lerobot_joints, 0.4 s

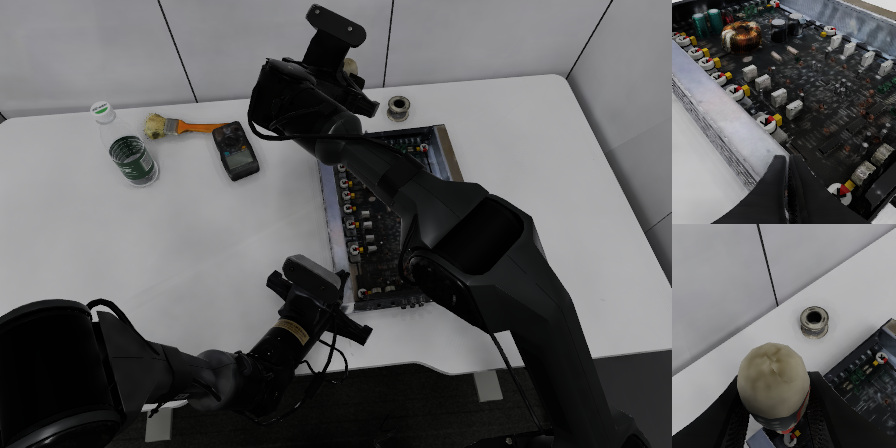R joints 40 135 -126 -53 71 88, 525 -90 218, 70 -39 -60, -55 -82 -11, 28. L joints -68 120 -44 -37 -50 15, 272 -61 62, 72 -53 -45, -60 -80 0, 0. Camera 16 -33 700, 48 -4 -87, -9 -100 0
{"right_j1.pos": 40.4, "right_j2.pos": 135.5, "right_j3.pos": -125.8, "right_j4.pos": -53.0, "right_j5.pos": 71.0, "right_j6.pos": 88.2, "right_grip.pos": 28, "left_j1.pos": -67.8, "left_j2.pos": 119.6, "left_j3.pos": -43.6, "left_j4.pos": -37.0, "left_j5.pos": -50.1, "left_j6.pos": 14.9, "left_grip.pos": 0}

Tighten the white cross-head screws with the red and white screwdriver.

{"right_j1.pos": 41.0, "right_j2.pos": 134.5, "right_j3.pos": -125.7, "right_j4.pos": -54.4, "right_j5.pos": 71.2, "right_j6.pos": 88.7, "right_grip.pos": 0, "left_j1.pos": -67.6, "left_j2.pos": 121.0, "left_j3.pos": -42.5, "left_j4.pos": -37.2, "left_j5.pos": -46.8, "left_j6.pos": 15.2, "left_grip.pos": 0}
